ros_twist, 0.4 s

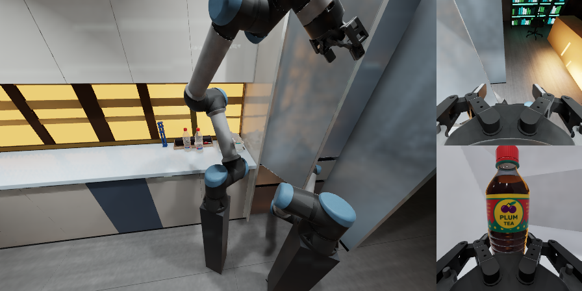R 722 -6 114, 55 83 1, 83 -55 0, 57. L 115 -126 710, 31 -70 -65, -91 -41 0, 85. Camera -460 52 666, 81 32 -49, 37 -93 0

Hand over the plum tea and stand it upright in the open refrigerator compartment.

right_twist: {linear: {x: -0.001, y: 0.000, z: -0.010}, angular: {x: 0.00, y: 0.00, z: 0.00}}
right_gripper: {position: 0.017}
left_twist: {linear: {x: 0.000, y: 0.000, z: 0.000}, angular: {x: 0.00, y: 0.00, z: 0.00}}
left_gripper: {position: 0.085}
